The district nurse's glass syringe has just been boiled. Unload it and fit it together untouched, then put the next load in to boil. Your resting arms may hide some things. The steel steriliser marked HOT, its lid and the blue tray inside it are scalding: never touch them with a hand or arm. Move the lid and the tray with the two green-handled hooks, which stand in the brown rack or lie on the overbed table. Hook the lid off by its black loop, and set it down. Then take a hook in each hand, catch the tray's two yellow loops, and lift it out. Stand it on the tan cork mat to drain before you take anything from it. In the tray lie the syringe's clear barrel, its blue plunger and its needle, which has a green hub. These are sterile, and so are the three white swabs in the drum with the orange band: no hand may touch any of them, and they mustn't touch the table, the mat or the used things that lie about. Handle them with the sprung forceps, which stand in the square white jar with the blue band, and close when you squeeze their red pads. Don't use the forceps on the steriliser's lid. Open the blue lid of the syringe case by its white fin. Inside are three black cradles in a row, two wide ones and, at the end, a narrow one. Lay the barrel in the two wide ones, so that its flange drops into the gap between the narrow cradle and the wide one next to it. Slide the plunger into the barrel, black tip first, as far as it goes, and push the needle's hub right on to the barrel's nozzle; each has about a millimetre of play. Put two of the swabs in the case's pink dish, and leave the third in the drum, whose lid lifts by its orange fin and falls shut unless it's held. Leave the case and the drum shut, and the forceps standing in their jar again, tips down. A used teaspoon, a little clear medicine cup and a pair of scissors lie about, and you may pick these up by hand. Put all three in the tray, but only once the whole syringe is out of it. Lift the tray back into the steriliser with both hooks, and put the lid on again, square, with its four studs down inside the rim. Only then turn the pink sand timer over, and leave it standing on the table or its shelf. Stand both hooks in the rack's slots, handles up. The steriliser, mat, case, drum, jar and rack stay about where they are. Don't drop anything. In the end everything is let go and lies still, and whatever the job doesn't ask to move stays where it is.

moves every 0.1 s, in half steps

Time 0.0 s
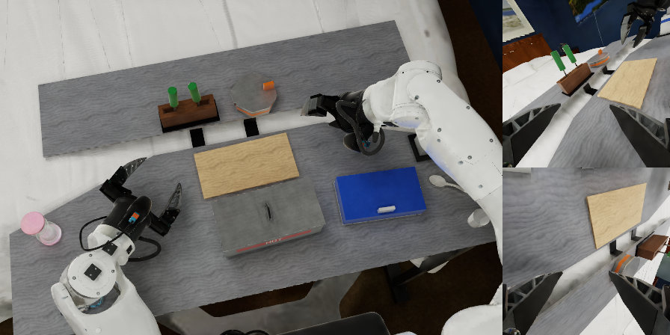C569 R538742371447582524417445505082e615692289 L458739339539534585576540449081e479727220

R500486500504494499500 L500490500508510512500
R500470500509486498500 L500480500516518522500
R500460502513484499500 L500478500517522524500
R501460504513484499500 L502478500517522526500
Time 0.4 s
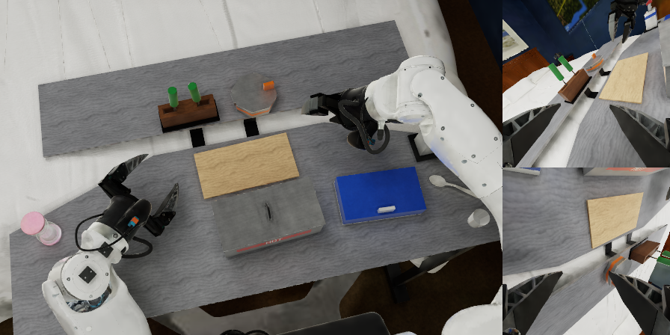C569 R537737371446581524416446494082e616690290 L458735339545531584562556445081e473727220

R499462504513484499500e517466508 L500478500517522526500
R497462505512484500500e518462510 L502478500517522526500
R501468504513484497500 L500480502517522526500
R497470504511486496500 L501478504517524526500
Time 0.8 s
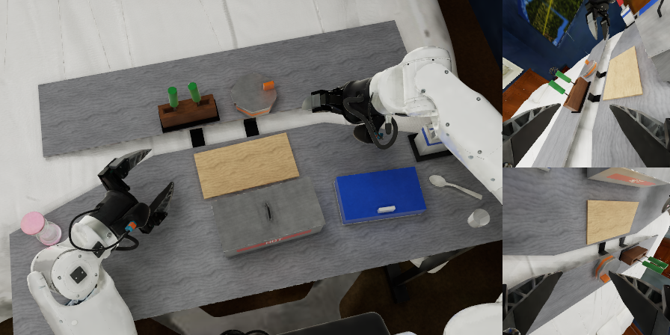C569 R537730371444579524417448479082e618685291 L458730339553530580540574446081e465727221

R490472500511484498500 L499480504517522526500
R485470501513484499500e508470510 L501480504519522524500
R481472502512484500500e507466514 L501482504519522524500
R489476504513484497500 L498482508517522526500e447488511
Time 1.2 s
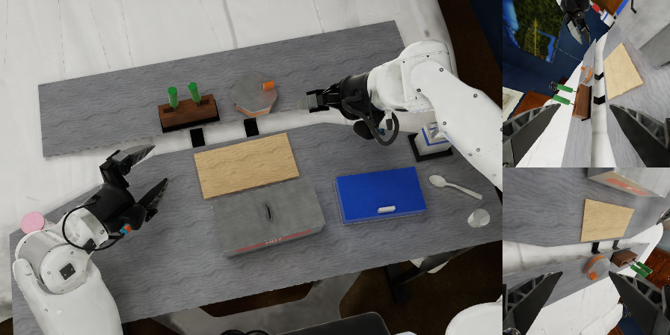C569 R534725371442578524420451466082e619681293 L458726340560530575517586452081e457726224

R485480503511484496500 L500482508517522526500e442484513
R479482502511484498500 L500482508517522526500
R471482502510484500494e497474516 L500486510517522526500
R473484503510484500494e498466518 L500484512519522526500
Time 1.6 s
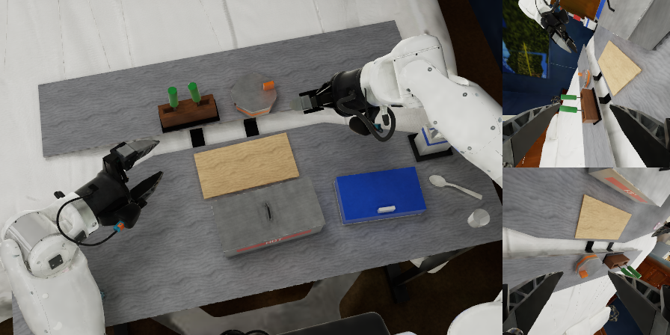C569 R528722371440577522425454453078e618679295 L458723341565532568492593463081e447723228

R478484506511484496494 L500486512517522526500e451478518
R476486507511486498500 L500486512517522526500e431466510
R465490503511484498500 L500490512517522526500
R463496501511484498500e488474520 L500492512517522526500
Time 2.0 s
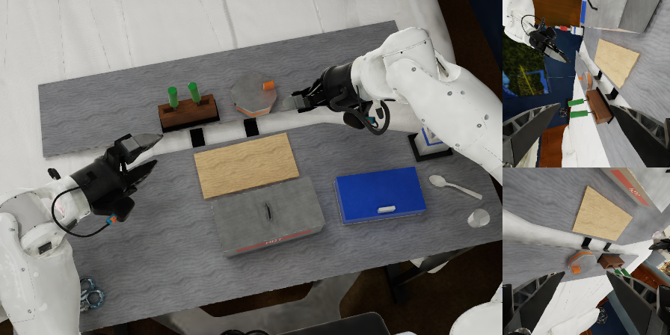C569 R523720372439576521430460441074e615676299 L458719345570535563471594480081e433714230

R461494500510482500495e489466522 L500498510516524530493e384402500
R471492504513484497495 L500498510514524530493e409406516
R466490507513486499494 L500498512515522528493
R459492500511484498500 L499496516517522528500
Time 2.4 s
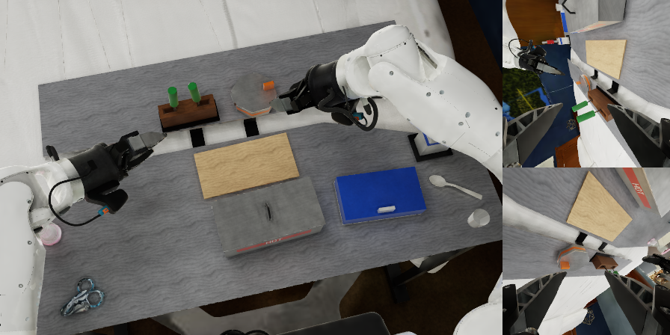C569 R516719372437575520437466430068e613672302 L459718347572541556451587498074e416698233

R461494502511484498500e481470523 L499496516517522528495e464436535
R461492502511482498500e481462523 L496494518519522528500
R468492506513482497495 L498494520519522526495
R464490505513484499495 L499492522517522526500e490464541
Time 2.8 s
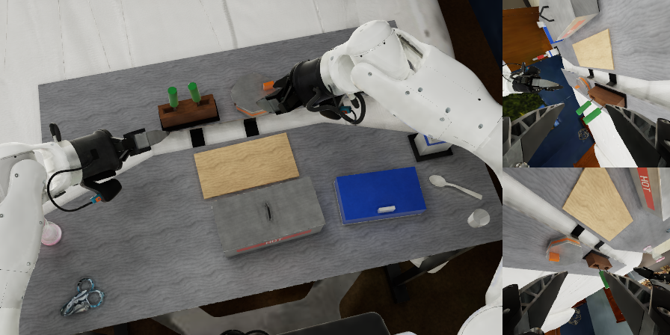C569 R509717373436574519446473421064e609667306 L459717351572548550437575519068e411689240

R463494502511484498495 L499494524517522526495e491462541
R461494502511484498500e474472519 L495492523519522526500
R461492502510484500500e474470519 L497494524519522526495
R463492502511484498500 L501492525519522526500
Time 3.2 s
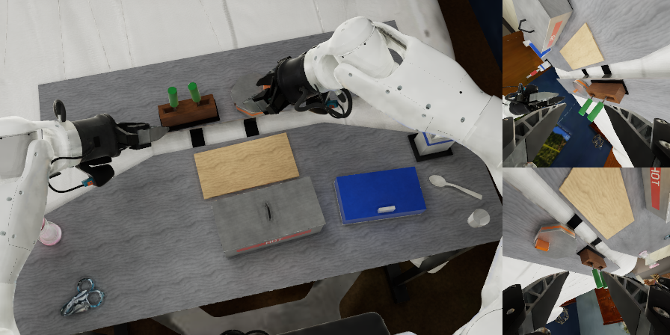C569 R502716373434574517455480413061e604664310 L458716355569556545428558539062e411683248

R462492504513484499495 L501492525517522526495e499458536
R461494500511482498495 L499492524517522526500e499456536
R463494501511484498495 L495494523519522528495
R463492502511484498500 L499494524519522526500
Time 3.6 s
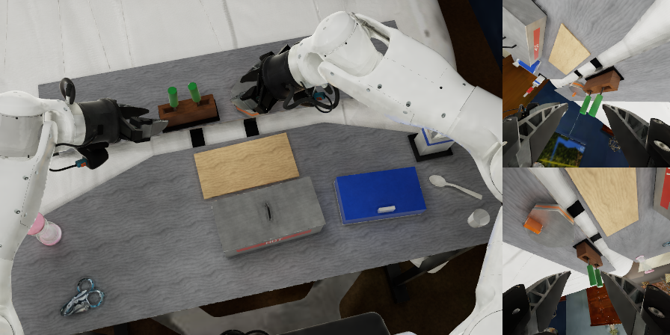C569 R494715373433573515465487407055e598662313 L458715360565563542427537557057e411676255

R461494500511482498500e466478515 L501494525517522524495
R463494502513484499500e467478513 L499494524517522526500
R477496501509490498500 L499496514511512515500
R480496500504492499494 L500496512510510512500
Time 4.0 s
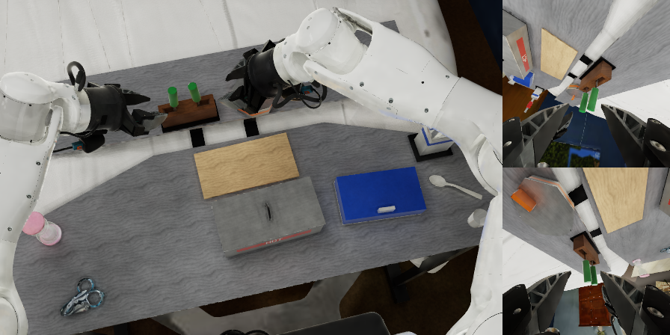C569 R489714373433573513474494404053e593659315 L458714364561568541431520569053e412672260

R479498502506490499494 L499500514511512517500e503478515
R477496501506490499500 L501494515511514517500e505476517
R485498501504494499500 L498496508506508509500
R487498501504494499500 L499498506505506507493
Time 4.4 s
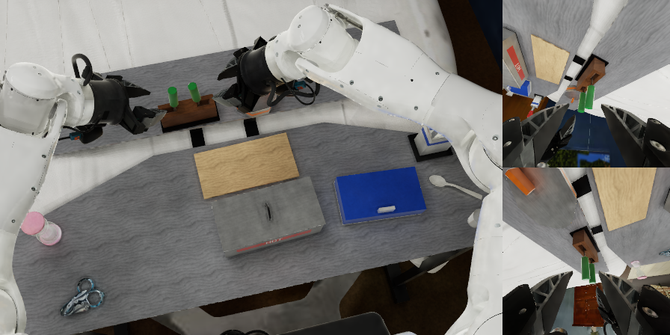C569 R485714374432573512480497402049e590658316 L458713366558570541435509575052e413669262

R488500500504494499500 L498500508506508509493
R485498501504494499500 L502498509506508509500
R485498501504494499500 L500498508506508509500
R485498501504494499500 L500498508506508509500
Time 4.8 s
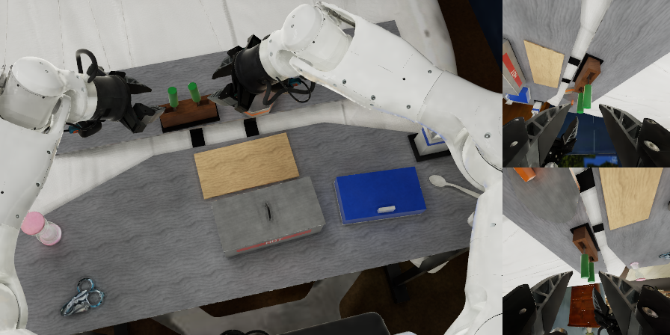C569 R483713374433573512483500401049e587657316 L458713368555572541439501579047e414668264

R488498500 L498498508505506507500
R494498499
R498500500
hold
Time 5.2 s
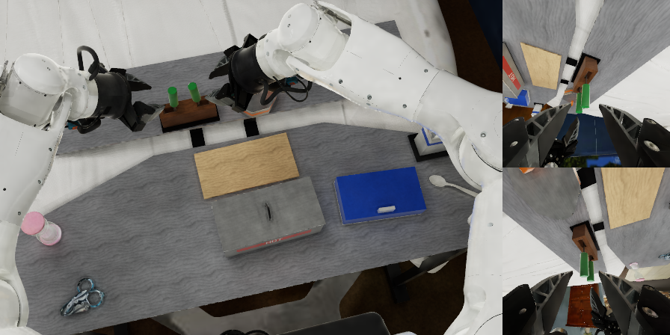C569 R482713374432573511485501401049e586657317 L458713368554573541440499580047e415668265

hold
R487518503 L512518509
R476530505500498502500 L521530515
R475534501 L520534512
R480528500500500500495 L514526511
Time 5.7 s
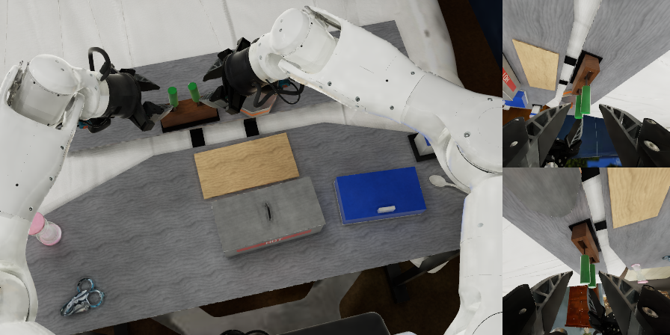C569 R478718375432572511485501401048e582659317 L462717371555573541441499580047e416669267

R482522500500500500495 L512522511500500502500
R485518501 L512520509
R489516502 L509518506
R490514500 L505516505500500500494
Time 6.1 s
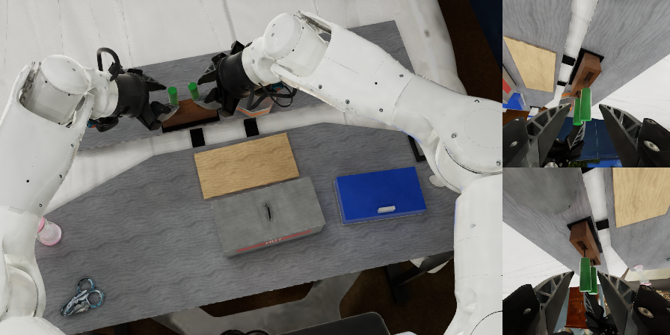C569 R475721375432572511485501401045e579661318 L464720372554573541441498581046e418671269

R490512500 L505514505500500500494
R490512500 L505512505
R490512500 L507512506
R492512500 L505512505
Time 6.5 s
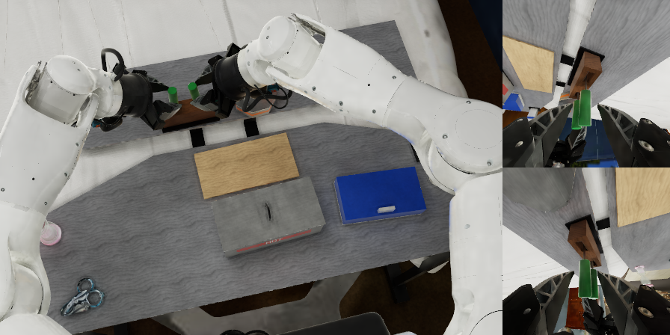C569 R473723376432572511485501401045e577662318 L465722374554573541441498581042e419671270

R496506501500500500460 L504508503500500500460
R498504500500500502460 L500506500500500502460
R500502500500500502471 L498504500500500502473
R500502500500500500483 L498504500500500500483
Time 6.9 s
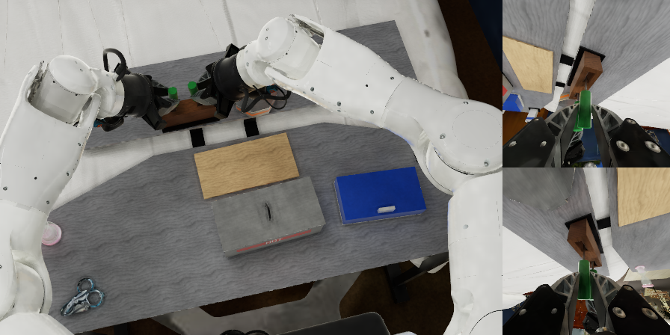C569 R473723376431572511485501401018e576662318 L465723374554573541441498581018e420672270

R500502498498500500483 L498504500500500500483
R500502498498500500483 L498504500500498500483
L500502498
L498502498
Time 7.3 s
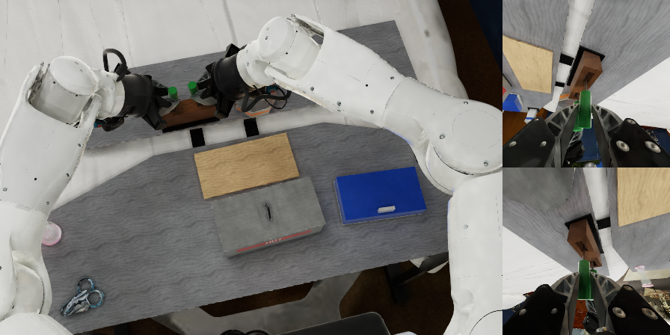C569 R473723376431572511485501401018e576662318 L465723374554573542441498580018e419672270

hold
hold
R500478500 L500480498
R500456500 L500456498
R498436502 L502436502
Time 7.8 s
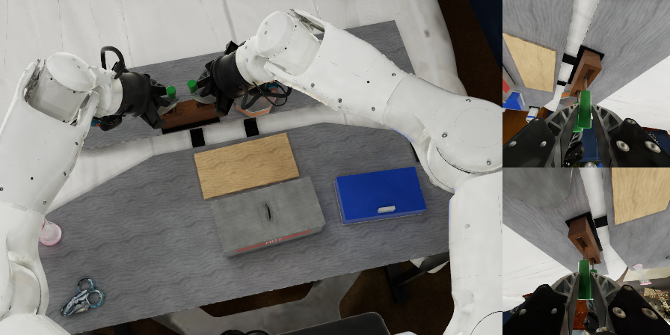C569 R473719375432573510485499401018e577660318 L465719373554574541440499580018e419670270

R499430504 L503430507
R500422502 L504420503
R502412500 L502410498
R511428478 L506424473
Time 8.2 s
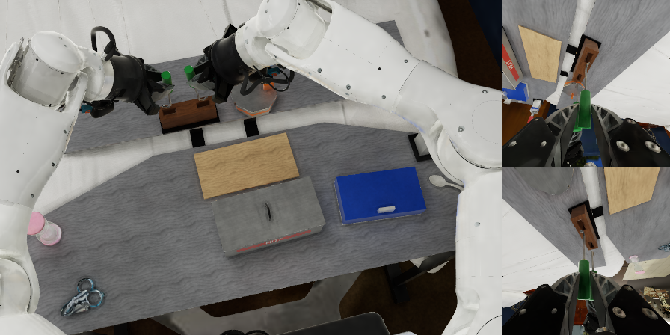C569 R473707374432573509485499401018e578655318 L465707373554574541440499580018e418665270

R519450457 L507448448
R518472465 L507472457
R520480461 L508482453
R525488448 L509486438503500496490
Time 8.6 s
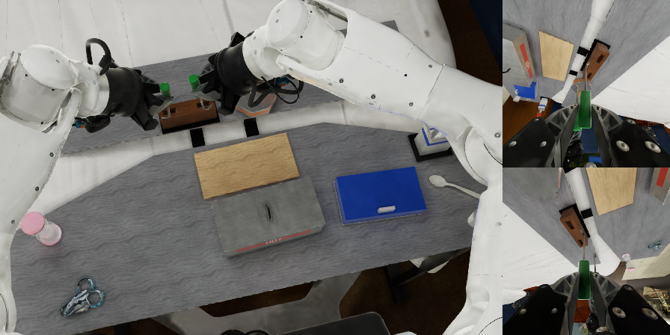C569 R477701364432573510485500401018e588653316 L466700361554573541440499580018e411664260

R529490439 L508488432
R529492441 L510490431
R529490439502498502490 L511490429
R529492441e549488480 L508490432502500498490
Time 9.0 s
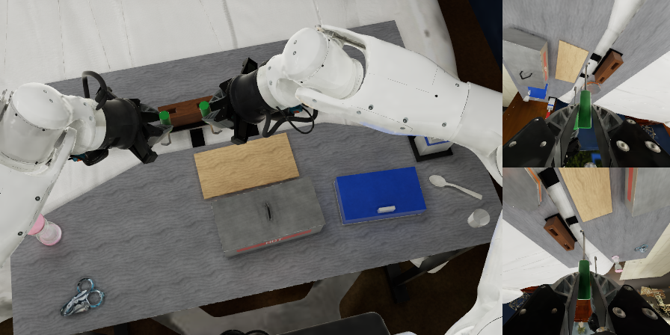C569 R482701351431572509486499401018e599654313 L467699347555572542440499580018e406664247

R529492441e550484478 L509498435
R529492439 L512506433e483484435
R529492441 L513510435500500498490e486482438
R528490443 L513516437
